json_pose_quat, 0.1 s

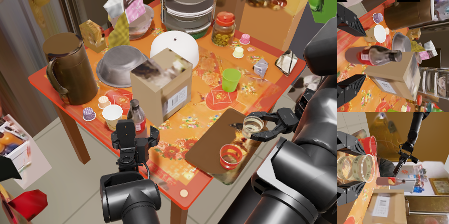R 212 -72 66, 58 82 -2, 82 -58 -1, 62. L 482 223 132, 61 -62 -50, -71 -70 0, 92. Camera 37 586 921, 40 -48 -78, -76 -65 0
{"right": {"position": [0.212, -0.072, 0.066], "rotation": [0.327, -0.635, -0.324, -0.621], "gripper": 0.062}, "left": {"position": [0.482, 0.223, 0.132], "rotation": [0.194, 0.799, -0.332, 0.462], "gripper": 0.092}}

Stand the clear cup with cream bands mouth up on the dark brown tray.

{"right": {"position": [0.211, -0.071, 0.059], "rotation": [0.327, -0.632, -0.323, -0.624], "gripper": 0.061}, "left": {"gripper": 0.093}}
